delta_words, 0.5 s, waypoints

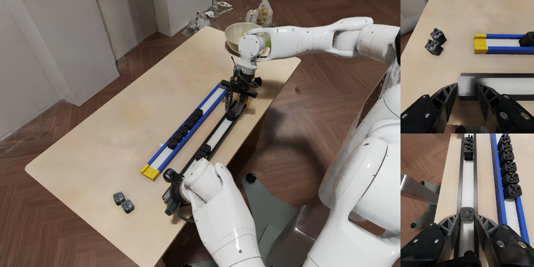R 128 754 707, -23 90 -38, -85 0 52, 30. L -87 765 349, -43 87 26, 53 0 85, 33. Camera 799, 0 78 62, 100 0 0

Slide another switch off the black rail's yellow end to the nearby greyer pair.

R right 62 up 1 away 101 cw 1 close 30 L right 0 close 14
